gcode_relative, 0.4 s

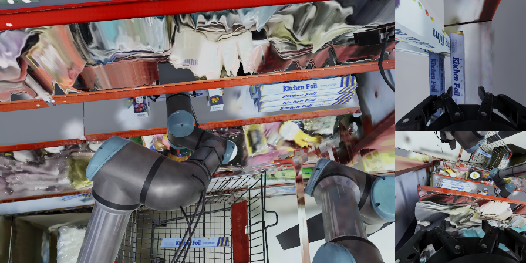R 321 -391 543, 53 -2 -85, 14 99 7, 87. L 725 -80 152, 93 -34 -15, 14 -5 99, 68. Camera 58 162 1226, 32 -16 -94, -45 -89 0

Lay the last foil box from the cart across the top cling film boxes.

T1 G91 G1 X0.0 Y0.0 Z0.0 A0.0 B0.0 C0.0 S87.4
T2 G91 G1 X0.5 Y-0.5 Z-0.5 A0.3 B0.0 C0.0 S67.9
